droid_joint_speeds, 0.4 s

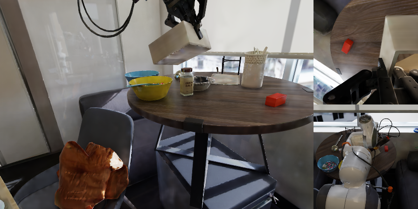R joints -5 -1 -31 -104 -11 132 -31, 536 -419 218, 32 -39 -87, 4 92 -40, 6. Camera 80 -604 206, 74 56 -36, 58 -81 -6

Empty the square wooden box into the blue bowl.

[0.10, -0.08, 0.26, -0.02, -0.62, -0.13, 0.17, 1.00]
